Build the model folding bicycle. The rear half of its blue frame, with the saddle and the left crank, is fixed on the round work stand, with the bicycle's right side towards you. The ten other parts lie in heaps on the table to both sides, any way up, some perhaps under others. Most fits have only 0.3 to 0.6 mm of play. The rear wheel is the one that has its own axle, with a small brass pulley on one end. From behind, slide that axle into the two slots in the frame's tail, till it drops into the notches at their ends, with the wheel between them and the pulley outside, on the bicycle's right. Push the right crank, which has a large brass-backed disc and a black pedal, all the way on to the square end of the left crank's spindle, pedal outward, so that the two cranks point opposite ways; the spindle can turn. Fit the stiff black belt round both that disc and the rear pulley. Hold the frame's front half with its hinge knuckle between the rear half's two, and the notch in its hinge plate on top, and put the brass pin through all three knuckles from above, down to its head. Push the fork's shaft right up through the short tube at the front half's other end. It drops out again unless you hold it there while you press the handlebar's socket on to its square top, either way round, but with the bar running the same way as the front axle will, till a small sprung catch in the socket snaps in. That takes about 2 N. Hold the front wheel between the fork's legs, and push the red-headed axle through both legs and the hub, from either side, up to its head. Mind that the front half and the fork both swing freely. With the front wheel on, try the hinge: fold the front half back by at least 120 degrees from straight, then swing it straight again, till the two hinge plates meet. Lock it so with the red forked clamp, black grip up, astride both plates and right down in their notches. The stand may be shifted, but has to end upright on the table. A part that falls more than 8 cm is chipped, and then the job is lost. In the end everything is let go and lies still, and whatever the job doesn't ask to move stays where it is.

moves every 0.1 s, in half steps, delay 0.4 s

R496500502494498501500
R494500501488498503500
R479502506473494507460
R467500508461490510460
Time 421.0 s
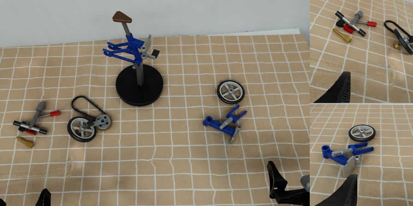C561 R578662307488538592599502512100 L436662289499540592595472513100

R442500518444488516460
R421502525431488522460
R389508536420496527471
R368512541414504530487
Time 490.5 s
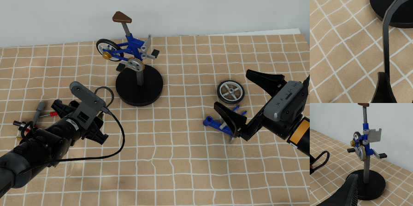C561 R542632336431516570571496571099 L465672345520567571576535445039

L519476544567530548490
L518478540563526543490
L516480536558520539490
L512478534553514532490
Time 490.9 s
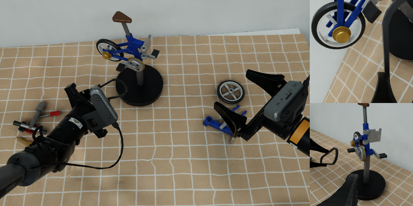C561 R542632336431516570571496571099 L470666355529542586543575449039

L512480534545510525490
L512484534538506518490
L514490538529502509490
L516492540522502502490
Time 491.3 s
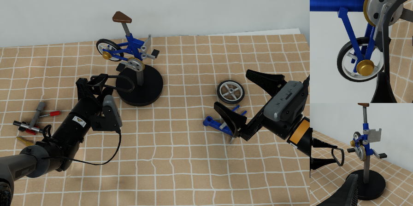C561 R542632336431516570571496571099 L474664361536520591516595472039

L514496538514500498490
L512500534510500497490
L509502523506500497490
L506504515
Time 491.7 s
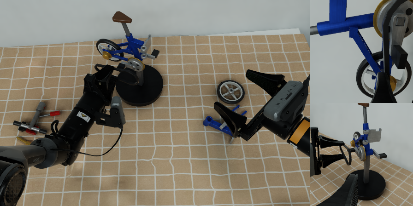C561 R542632336431516570571496571099 L476661367539507592505599490039

L503504506
L502504504
L502504502
L502504502
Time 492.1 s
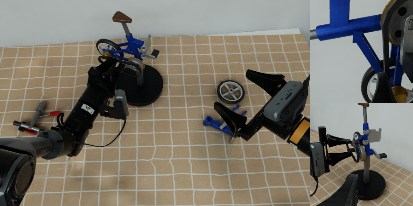C561 R542632336431516570571496571099 L478661372539503592505600495039

L502506500
L502506500
L500504500
hold
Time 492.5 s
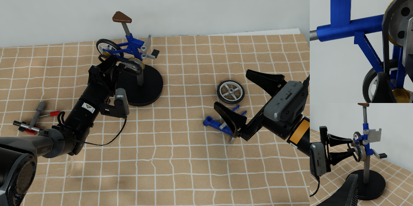C561 R542632336431516570571496571099 L478660373539502592506600495039

hold
hold
hold
hold
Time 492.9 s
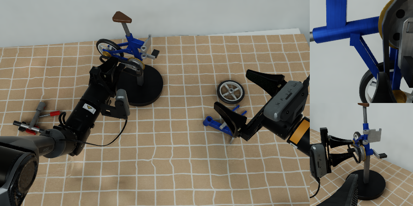C561 R542632336431516570571496571099 L479661373540502592506600495039

hold
hold
L500500500502498500490
L498500500504496500490
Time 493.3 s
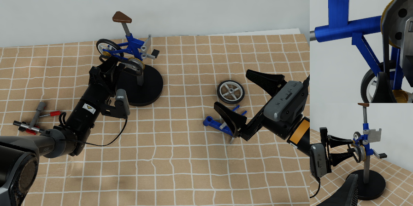C561 R542632336431516570571496571099 L478661373539501592506600496039

hold
L500500502
hold
L502502502
hold
L502498504
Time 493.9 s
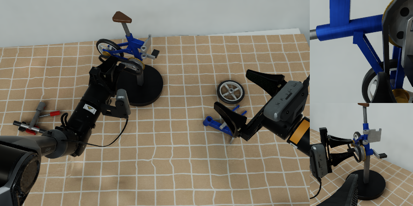C561 R542632336431516570571496571099 L478661373538500593507600498039

L502498504
hold
hold
hold
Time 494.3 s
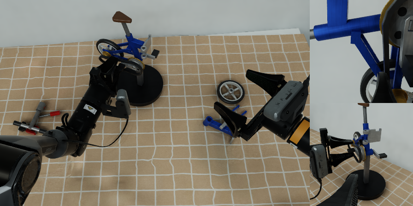C561 R542632336431516570571496571099 L478661373538500593507600498039

hold
L502500502
hold
L502502502
L500504504
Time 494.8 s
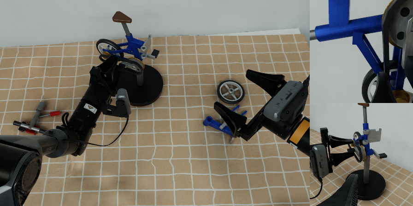C561 R542632336431516570571496571099 L478661373538499593507600498039

L500504504
L502502504
L502500504
hold
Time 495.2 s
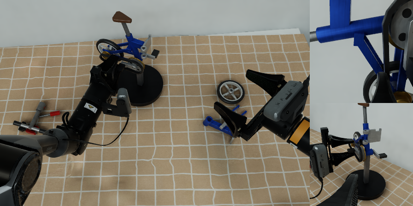C561 R542632336431516570571496571099 L479661374538499593506600498039

hold
hold
hold
L502500504498500500490
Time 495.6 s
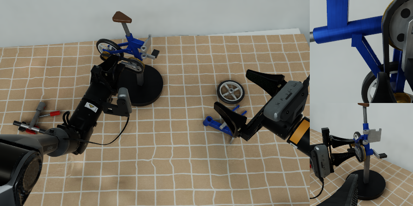C561 R542632336431516570571496571099 L479661374538499593506600498039

L503500508
L503500508
L501500510498502498490
L499500506
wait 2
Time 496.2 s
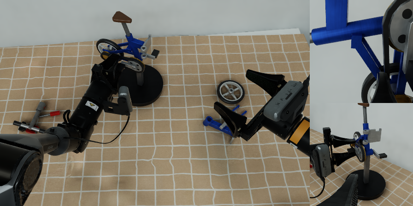C561 R542632336431516570571496571099 L479661375538500593506600498039

hold
hold
hold
hold
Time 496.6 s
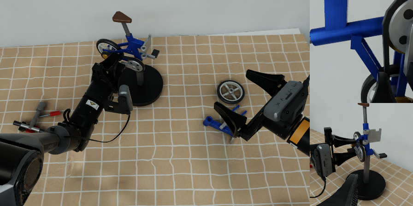C561 R542632336431516570571496571099 L479661376538500593506600497039

hold
L502500502500500500525
L502500502500500500525
L502500502500500500521
hold
L498504498
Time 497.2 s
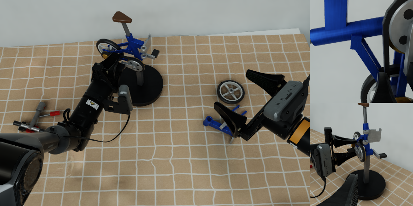C561 R542632336431516570571496571099 L480661376538500592507600497040

L498504498
L498504498
L500502496
L500502496
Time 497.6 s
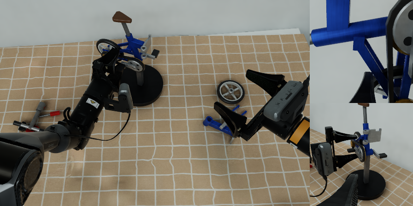C561 R542632336431516570571496571099 L480661376538500592507600497062

L498504498
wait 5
R500504502496504502500
R502508504494508501500
R511522513484520502460
R518534520476532501460
R527558527460544501464
R535574530447552502483
R539588529434558500494
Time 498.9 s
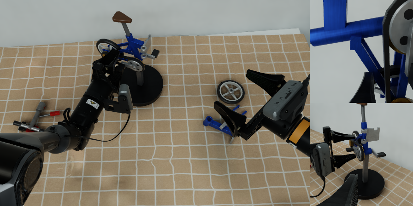C561 R543633336432517572572497569092 L480661376538501592506600497062

R537592528425560502500
R539592529421564501500
R539590525422568499500
R538584520424568497500
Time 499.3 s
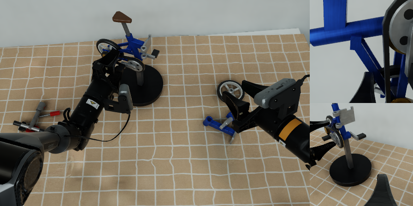C561 R546641341450533580586510550049 L480661376538501592506600497062

R537580514424570497500
R531574510426564498500
R528570503427562502500
R522562500431556506500
